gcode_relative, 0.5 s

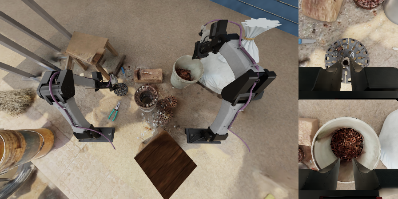R 565 -330 340, 54 8 -84, 14 -99 0, 30. L 404 308 133, 30 -73 -61, -94 -33 -6, 15. Camera 97 12 884, 24 0 -97, 1 -100 0

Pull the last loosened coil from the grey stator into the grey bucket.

T1 G91 G1 X0.7 Y0.0 Z2.1 A0.1 B-0.3 C0.0 S30.4
T2 G91 G1 X0.4 Y0.6 Z-17.6 A0.2 B-0.3 C0.2 S0.0
